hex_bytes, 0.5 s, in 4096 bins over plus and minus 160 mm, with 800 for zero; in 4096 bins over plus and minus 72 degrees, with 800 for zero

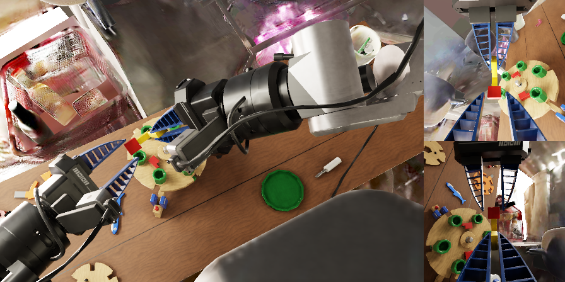R -83 546 229, -78 63 3, -49 -63 60, 10. L -143 563 196, 57 29 77, 49 63 -60, 33. Camera 878, 0 93 36, 100 0 0

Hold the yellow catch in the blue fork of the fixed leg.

7FF805800800800800FFF8007F88AF800800800FFF
